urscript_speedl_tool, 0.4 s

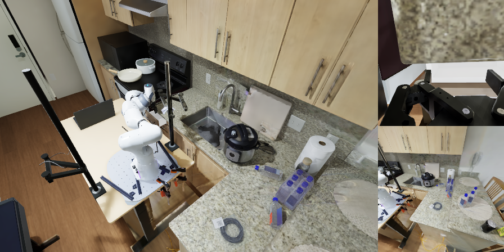R -368 1197 1612, 0 97 23, 58 19 -79, 88. Camera 1353, 0 66 75, 100 0 0

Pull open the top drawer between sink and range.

speedl(in_tool([-0.014, 0.013, 0.068, 0.00, 0.00, 0.00]), a=5)
rq_move(0)
